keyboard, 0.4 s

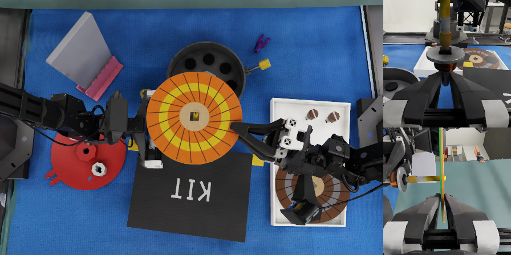R 64 554 117, -95 -4 30, 5 -100 1, 4. L -9 655 140, 100 -1 0, 0 -1 -100, 7. Camera 792, -2 98 21, 100 2 0

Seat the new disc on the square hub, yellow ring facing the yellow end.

R> f9 x4 L> x7
